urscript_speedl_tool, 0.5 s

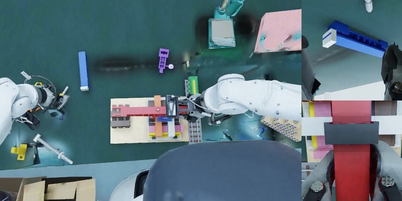R 105 908 203, -51 86 -1, -2 0 100, 28. L -349 945 277, 21 93 31, -76 -5 65, 65. Camera 1050, 0 97 26, 100 0 0

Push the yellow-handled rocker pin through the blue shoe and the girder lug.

speedl(in_tool([0.000, 0.000, 0.000, 0.00, 0.00, 0.00]), a=5) # right
rq_move(255) # right
speedl(in_tool([0.054, 0.025, 0.017, -0.03, 0.14, -0.23]), a=5) # left
rq_move(115) # left
